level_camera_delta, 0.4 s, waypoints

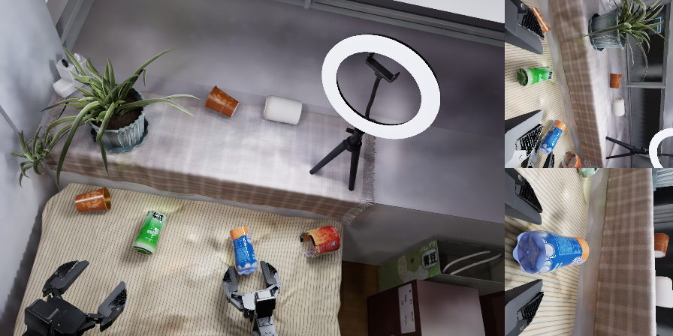R 147 1113 269, -18 34 92, 98 0 19, 82. L -186 877 184, 42 38 83, 89 0 -45, 82. Camera 1144, 13 88 46, 99 -15 0

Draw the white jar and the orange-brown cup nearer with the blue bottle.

R500500500500499500494 L500500500
